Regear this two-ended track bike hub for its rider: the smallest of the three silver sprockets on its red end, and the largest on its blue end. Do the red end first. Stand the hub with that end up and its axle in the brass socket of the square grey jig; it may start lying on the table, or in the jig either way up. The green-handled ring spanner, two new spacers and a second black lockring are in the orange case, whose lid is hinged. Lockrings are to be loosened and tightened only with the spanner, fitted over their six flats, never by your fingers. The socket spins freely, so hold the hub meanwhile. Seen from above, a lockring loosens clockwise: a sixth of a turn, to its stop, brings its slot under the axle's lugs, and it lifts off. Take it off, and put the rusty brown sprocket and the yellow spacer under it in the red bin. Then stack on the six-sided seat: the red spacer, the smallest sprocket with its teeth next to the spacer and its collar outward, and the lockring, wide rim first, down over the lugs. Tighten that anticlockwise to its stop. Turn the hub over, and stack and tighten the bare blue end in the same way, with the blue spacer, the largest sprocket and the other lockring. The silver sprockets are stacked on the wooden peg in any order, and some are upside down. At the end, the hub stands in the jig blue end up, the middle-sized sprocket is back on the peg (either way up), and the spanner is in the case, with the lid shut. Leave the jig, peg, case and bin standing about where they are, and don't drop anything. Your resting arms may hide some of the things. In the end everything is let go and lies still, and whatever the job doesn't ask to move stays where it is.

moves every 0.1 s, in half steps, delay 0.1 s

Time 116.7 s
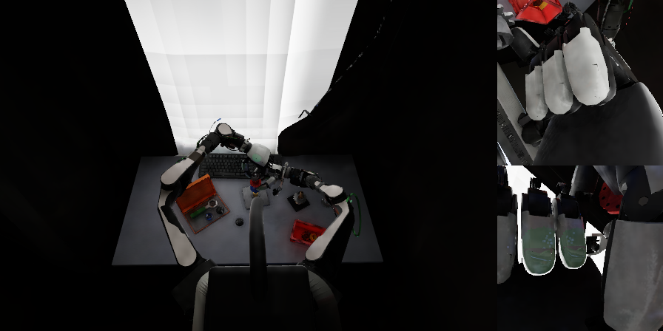C556 R507759395426479436565500424021 L506736394493578438599498486030

L502522499500498500490
L500520500500496500490
L500516500
L499512498
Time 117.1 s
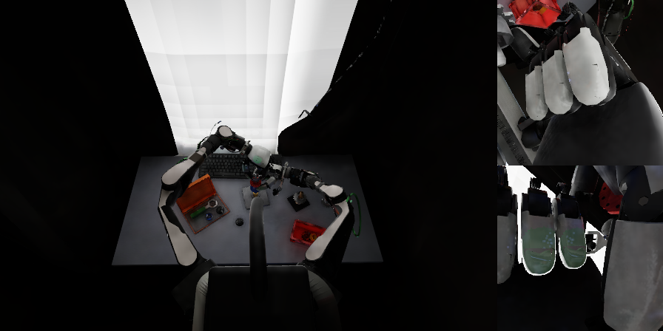C556 R507759395426479436565500424021 L507739395494578438599498487030

L499510498
L500510500500506500490
L501508502500514500490
L500508500498508501490
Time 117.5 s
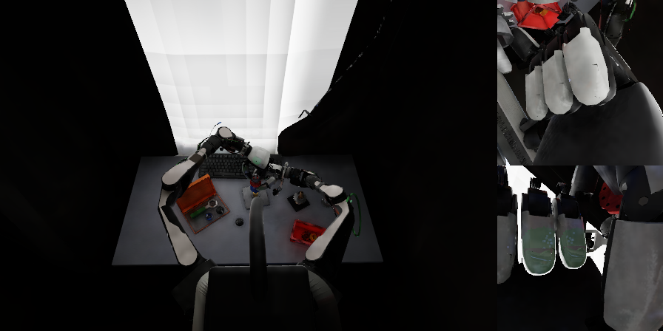C556 R507759395426479436565499424021 L507741395493578438599497486030

L503510500498500501490
L500510500498496501490
L500510500500494500490
L500508500
